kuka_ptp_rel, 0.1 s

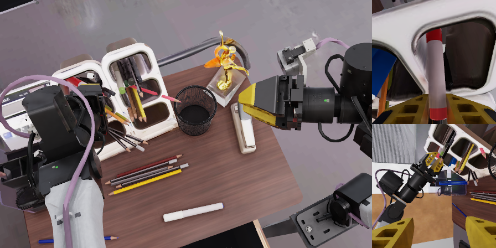R joints 6 44 36 -15 -47 64, 239 -82 252, 55 79 -27, -2 -31 -95, 49. L joints -3 83 53 -8 20 -79, 407 149 168, 72 -38 -58, 54 -22 81, 15. Camera 72 113 793, 31 -15 -94, -43 -90 0

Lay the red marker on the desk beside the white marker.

R: GRIP(50.2)
L: PTP_REL {A1 -0.61, A2 -1.75, A3 0.17, A4 -2.22, A5 -0.86, A6 -0.45}
L: GRIP(0.0)
